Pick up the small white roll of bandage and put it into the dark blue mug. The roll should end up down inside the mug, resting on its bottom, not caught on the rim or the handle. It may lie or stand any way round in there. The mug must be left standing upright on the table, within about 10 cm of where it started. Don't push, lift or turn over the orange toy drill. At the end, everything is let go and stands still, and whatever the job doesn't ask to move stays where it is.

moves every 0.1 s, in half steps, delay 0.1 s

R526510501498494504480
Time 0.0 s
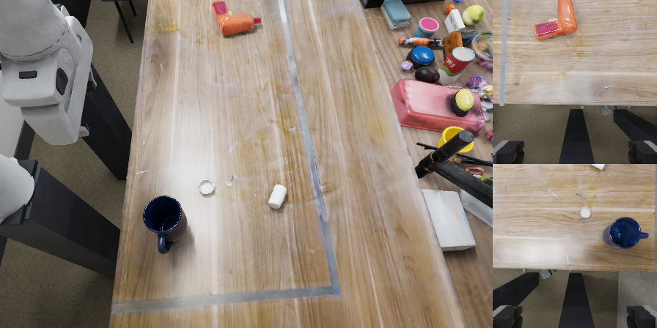C562 R434612336500600501509501400078e322527325 L424614460500600501508501400079e309528449

R552518499495490508480
R574526501493488509492
R576526502493488509510
R568522503493488509500
R544514500495492506500
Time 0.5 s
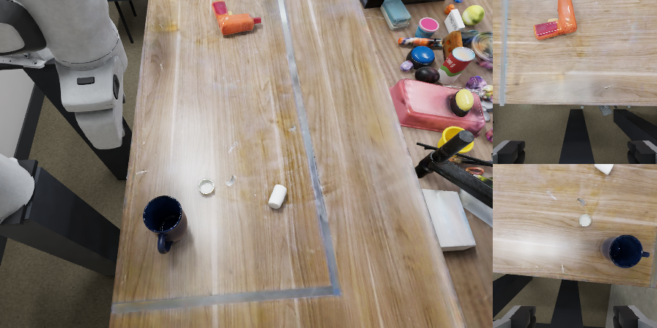C562 R449618337493600496520497402058e341522327 L424614460500600501508501400078e309528449

R546516503495492506500
R552518501493488507500
R570528503493486509500
R550522503495492508500
R544516502495492506500
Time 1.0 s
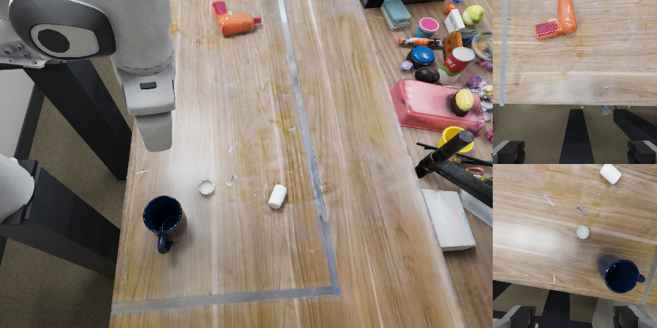C562 R461624337488599491528495404058e359522329 L424614460500600501508501400078e309528449

R548516501493488507500
R570530505493488509500
R552526503495492508500
R544516502495492506500
R548516503493488507500
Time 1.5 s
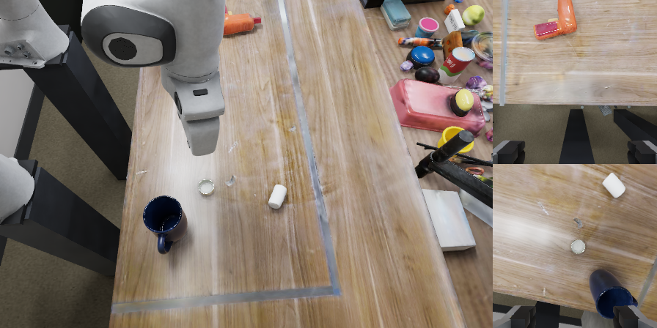C562 R474629338483597485537492408058e378526331 L424614460500600501508501400078e309528449

R568532505493486511500
R550530503495492508500
R544520500495492508500
R548516501493486507500
R568534505491484511500
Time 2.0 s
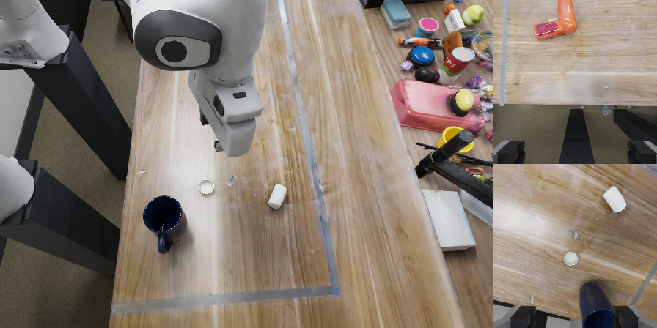C562 R487635338478595478548491413058e392532333 L424614460500600501508501400078e309528449

R548530505493490507500
R542522502493490507500
R548518501493486509500
R566538503491484513500
R548534503493490509500
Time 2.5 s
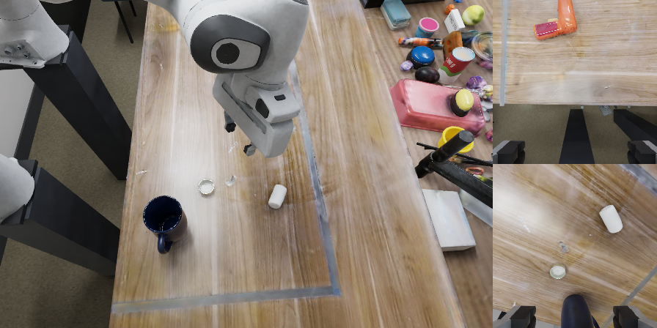C562 R501645339473591469559491420058e407543336 L424614460500600501508501400078e309528449

R542524500493488509500
R546520499493484511500
R562542500489482513500
R542536500493490509500
R536524498493488509500
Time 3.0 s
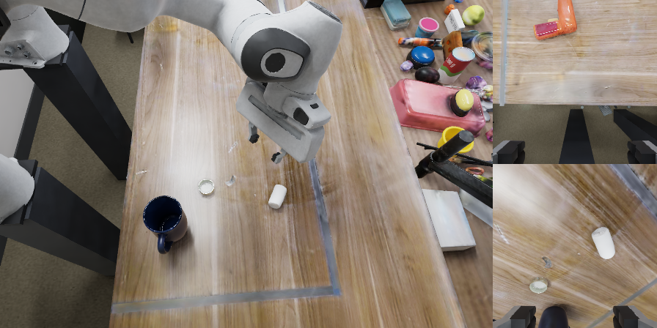C562 R511653339469587461568491428058e419558340 L424614460500600501508501400078e309528449

R543522496491480513500
R547538497489480513500
R544554498488478515500
R541538492488476517500
R533522493491486511500
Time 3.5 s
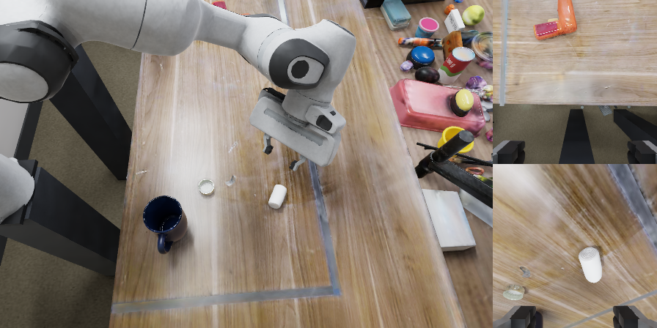C562 R521662338468579448581495442058e427577344 L424614460500600501508501400078e309528449

R522530496491488509500
R515524491493484509500
R515524489491486509500
R511524493493490507500
R509518493495494506500
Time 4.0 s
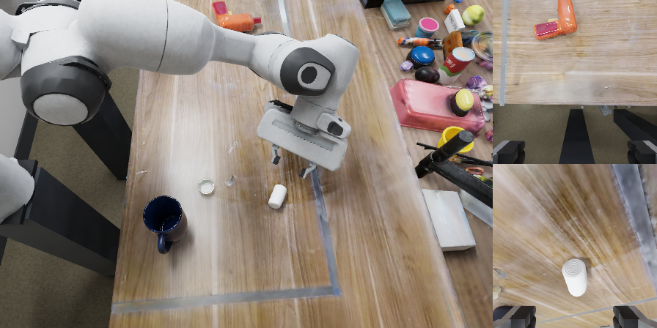C562 R526670336468572438588499453058e431595346 L424614460500600501508501400078e309528449

R505512494
R501510494
R501512494500498500500
R501514494
R501514492498498502500
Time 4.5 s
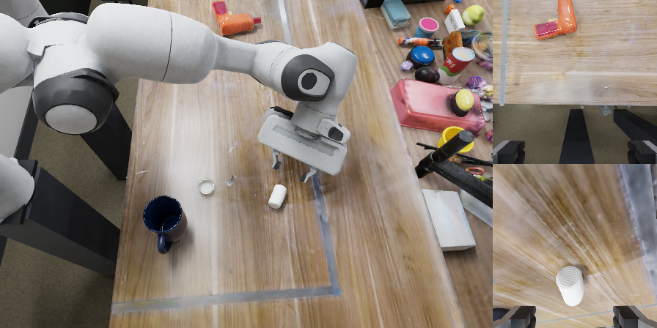C562 R526673335468571438589500454058e431600346 L424614460500600501508501400078e309528449

R500508496
Re500502500
Re500492500
R500496500e500488500
Re500488500
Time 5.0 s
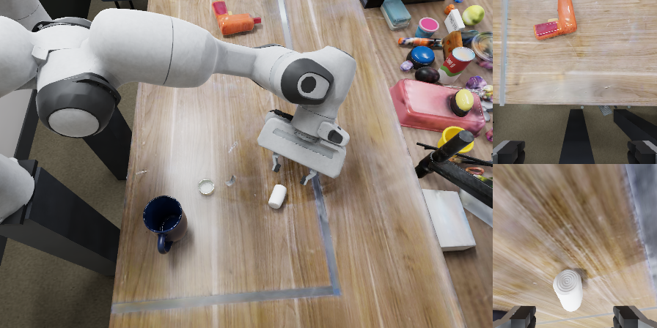C562 R526674334468570437589500455058e431602346 L424614460500600501508501400078e309528449

hold
hold
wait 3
R491516493502494500500
R483530486502490500500
R479534484500490498500
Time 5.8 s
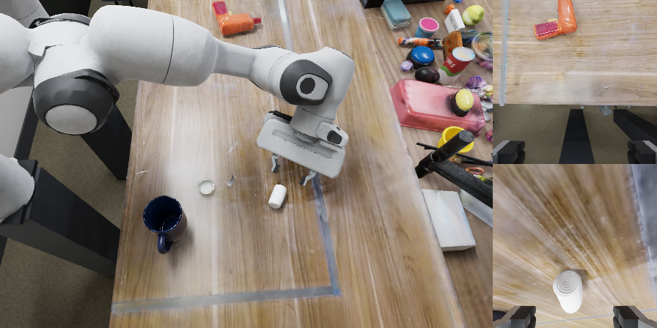C562 R525676334469571436590501457058e431599346 L424614460500600501508501400078e309528449

R487526487498492498500
R494514495
R496512496
R498510496
R499514494
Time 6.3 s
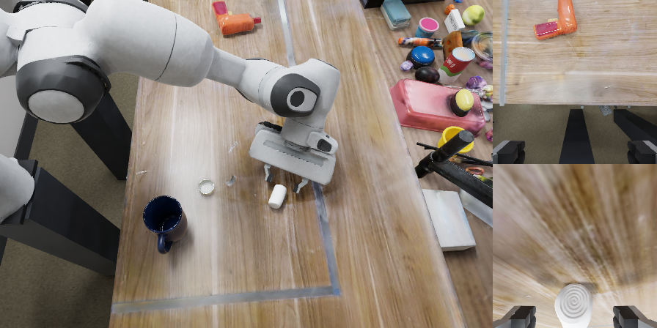C562 R522682331472570435592501461058e431592346 L424614460500600501508501400078e309528449

R499516492
R499514494
R499514494
R500510496
R502506498500498500460
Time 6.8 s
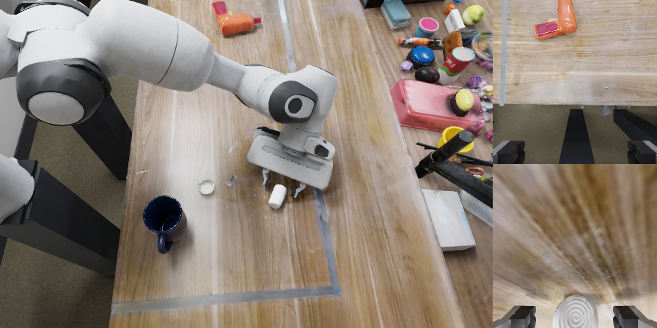C562 R521685329472570435592501461058e431592345 L424614460500600501508501400078e309528449

R502502498500498500460
R502500500500500500460
R502500500500500500470
R502500500500500500470
R500502500500500500470
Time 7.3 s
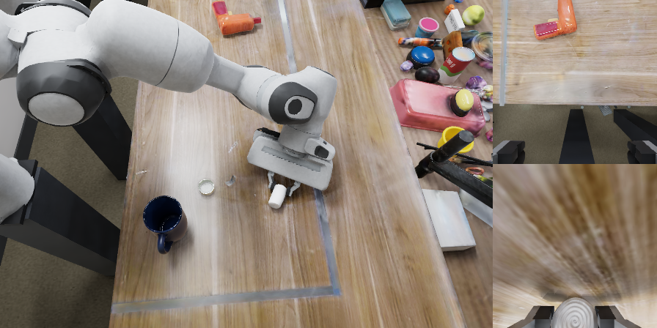C562 R521685329472570435592501462030e431592345 L424614460500600501508501400078e309528449

hold
hold
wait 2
R500478500
R498454500502500498490
R484416496513500495490
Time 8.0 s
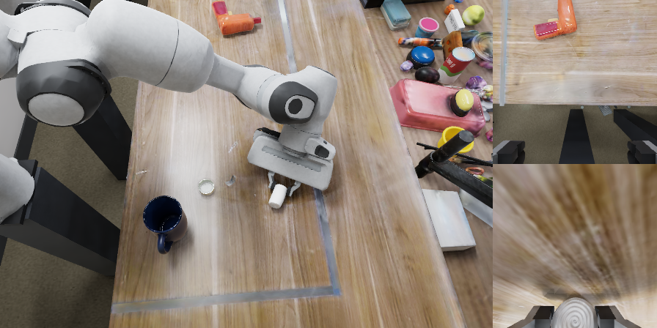C562 R522681329473571435592500461030e429586343 L424614460500600501508501400078e309528449

R471398491523500492490
R448400481527500489490
R434412475527500489490
R416436476527498489490
R410442473529500489490
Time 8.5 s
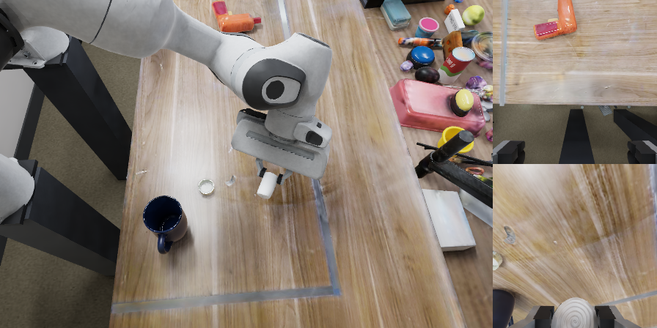C562 R510657325480585451592500462030e417556336 L424614460500600501508501400078e309528449

R414460471527500491490
R426472475523500492490
R434482481521500492490
R457490492515500493490
R453488487517500494490
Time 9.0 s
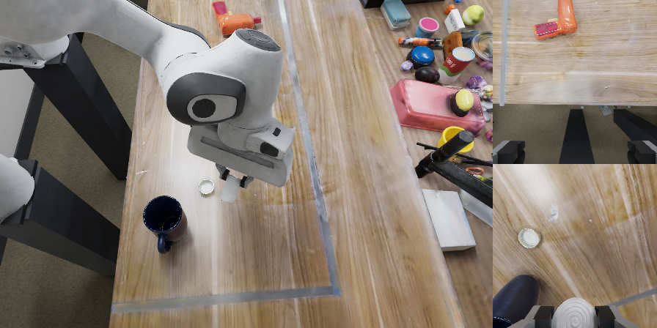C562 R493648319487594468592500462030e398536328 L424614460500600501508501400078e309528449

R447492485521500492490
R430488475525500490490
R426486473527500487490
R430490481531500487490
R445496486525500490490
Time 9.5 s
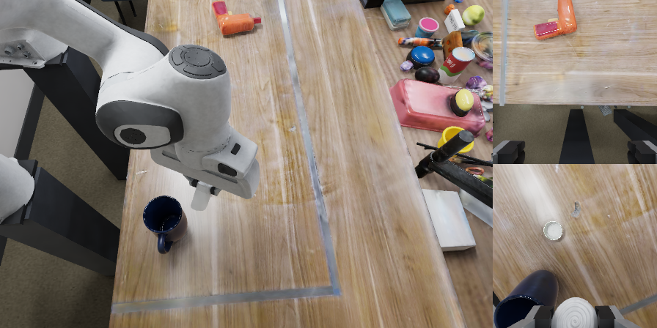C562 R478646314495599489593500462030e384528325 L424614460500600501508501400078e309528449

R447496485525502490490
R451496489527502489490
R457498488523500490490
R463498486521500490490
R474498495521500490490
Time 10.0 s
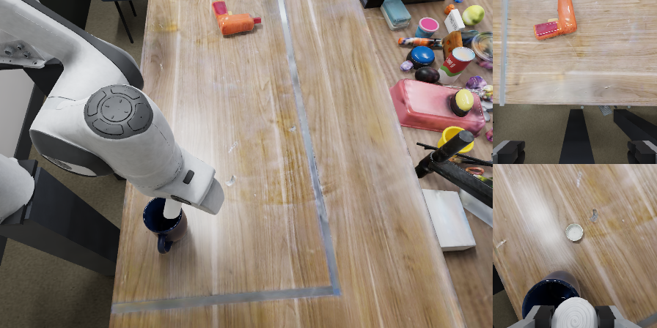C562 R467645311503600509593501462030e373524324 L424614460500600501508501400078e309528449

R471500491523502490490
R477498490515502493490
R482498496511500495490
R484500496506500497490
R480500494506502497490
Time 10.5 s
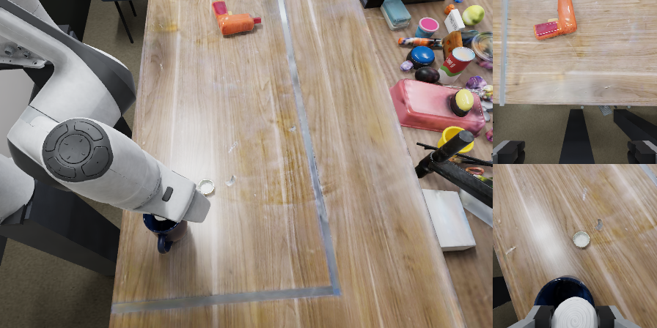C562 R462645310508597521593500462030e369523324 L424614460500600501508501400078e309528449

R483498492506502497490
R482498494506500497490
R484498494506500497490
R490500497
R494500497
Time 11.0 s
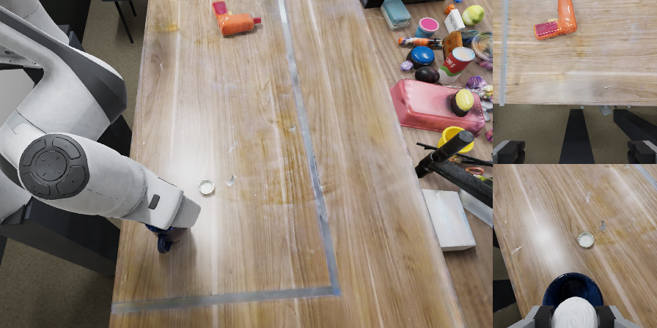C562 R459645308510596525593500462030e367523324 L424614460500600501508501400078e309528449

hold
hold
R498530500508502497490
R498552502515502493490
R500560498515500493490
R504544498506500497490
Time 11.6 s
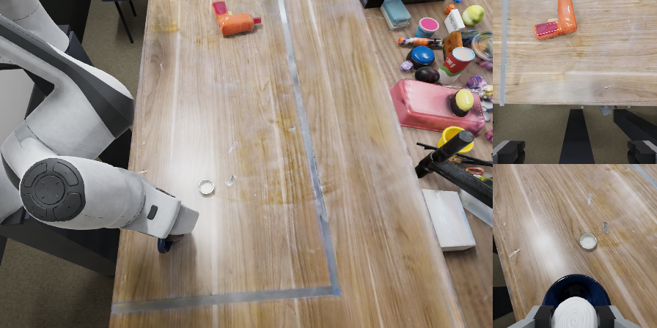C562 R458653308512594532593501462030e372524323 L424614460500600501508501400078e309528449

R506526501
R500528500
R498528500
R500520498
R502516500
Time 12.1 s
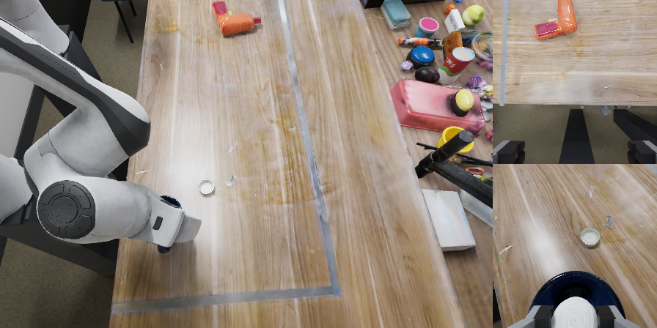C562 R459659309513593533593501462030e379526321 L424614460500600501508501400078e309528449

R502516500
R502518500
R502516498
R500512498
R500506498500502498514
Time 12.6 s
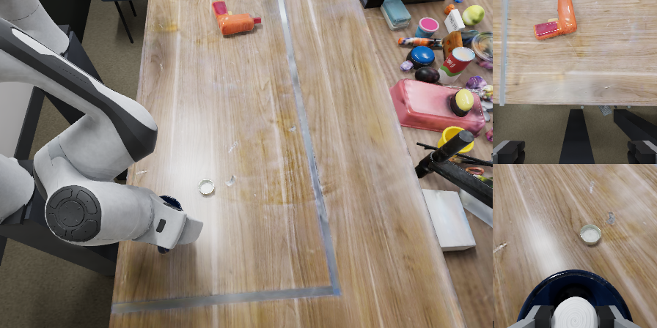C562 R459663309513593533593501462030e382527321 L424614460500600501508501400078e309528449

R500502500500502498506
R500500500500500500506
hold
hold
hold
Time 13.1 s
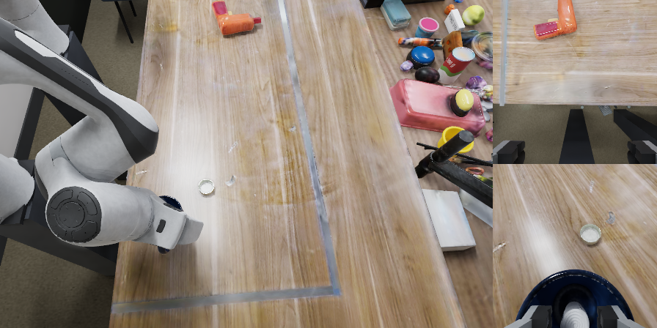C562 R459663309513593533593500462033e382527321 L424614460500600501508501400078e309528449

hold
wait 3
R500478498
R500456498
R498420502
R496406504
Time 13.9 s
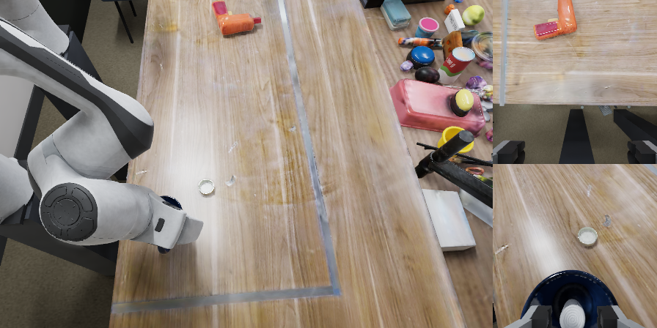C562 R459655308514593533592500462033e376525322 L424614460500600501508501400078e309528449

R496408502500500500540
R496416502500500500540
R496442500500500502530
R498458500500500502509
R500484500
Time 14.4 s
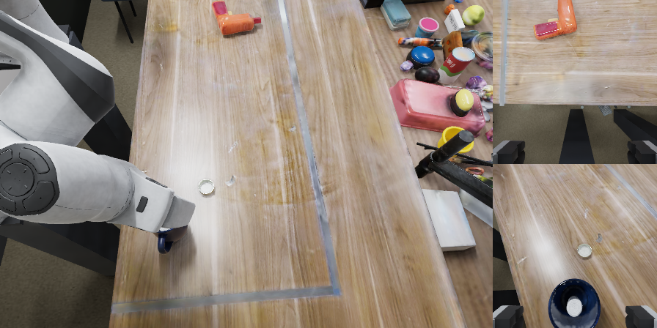C562 R459637308514593533592500462076e361522325 L424614460500600501508501400078e309528449

hold
hold
hold
hold
hold
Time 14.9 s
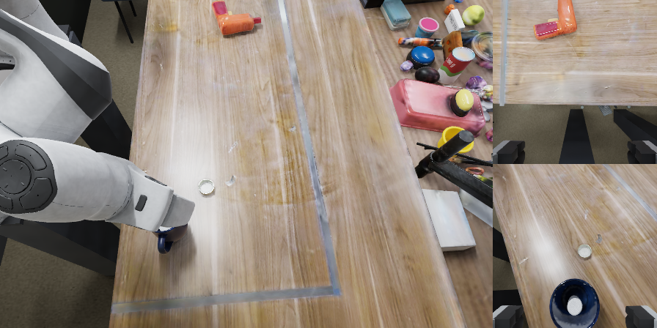C562 R459635308513593533592500462076e360522325 L424614460500600501508501400078e309528449

hold
hold
hold
hold
hold
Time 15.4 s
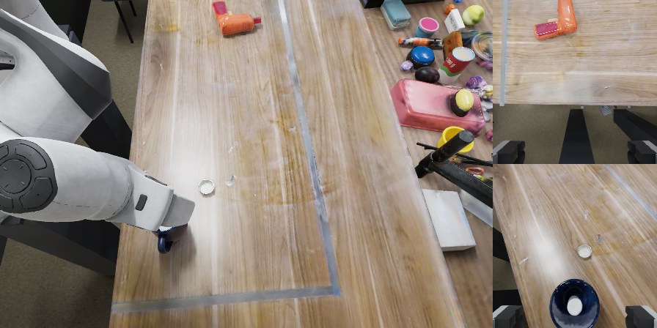C562 R459635309514593533592500462076e360522325 L424614460500600501508501400078e309528449

hold
hold
hold
hold
hold
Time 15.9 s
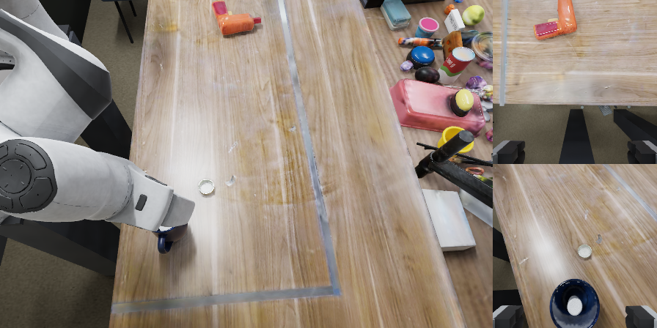C562 R459635309513593533592500462076e360522325 L424614460500600501508501400078e309528449

done
